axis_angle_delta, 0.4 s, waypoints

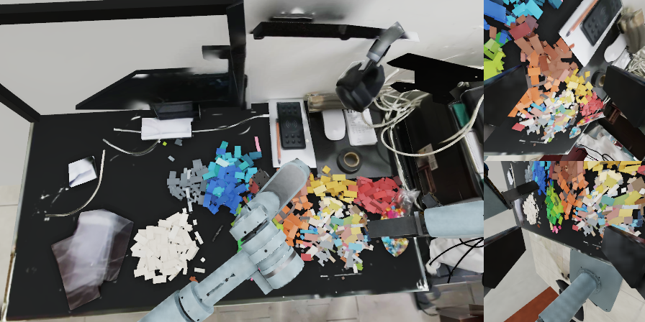R 484 -218 187, 1 71 -71, 0 -71 -71, 88. L 595 -40 127, 37 -31 -88, 60 -64 48, 88. Camera 432 72 810, 31 -3 -95, -5 -100 1

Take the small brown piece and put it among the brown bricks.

right position: 0.0 -0.2 -0.2; rotation: 0.46 0.13 -0.88 0.1; gripper: 8.8
left position: -0.1 -0.1 0.5; rotation: -0.75 -0.66 -0.02 0.3; gripper: 8.8
